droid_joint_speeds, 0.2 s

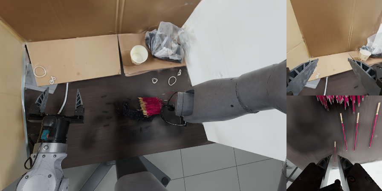R joints 16 -81 -84 -112 99 29 -7, 246 -274 24, -8 -35 -93, 97 -22 0, 13. L joints 138 -65 -92 -135 -20 11 8, 351 202 196, 95 -13 -29, -14 -99 -1, 83. Camera 271 68 713, 9 -22 -97, -10 -97 21

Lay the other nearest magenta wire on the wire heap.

[-0.12, 0.00, 0.00, 0.09, 0.00, -0.02, -0.02, 0.83, 0.00, 0.00, 0.00, 0.00, 0.00, 0.00, 0.00, 0.00]
